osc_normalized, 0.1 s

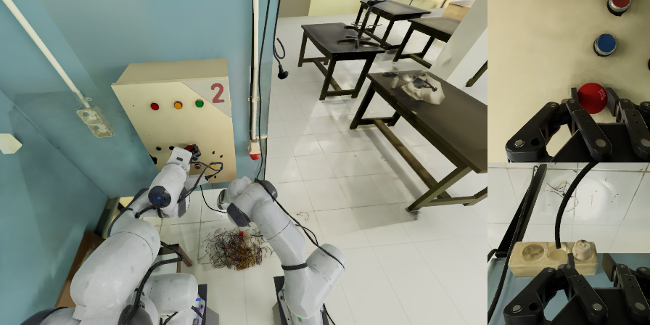R 675 -32 693, 51 0 -86, -1 100 -1, 43. L 518 172 1294, 94 -10 -33, 0 95 -31, 41. Camera -123 -33 1890, 67 -3 -75, -8 -100 -3

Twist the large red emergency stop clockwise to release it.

[0.000, 0.000, 0.000, 0.000, 0.000, 0.000, 0.03, 0.010, 0.007, 0.001, 0.107, -0.002, 0.000, 1.00]
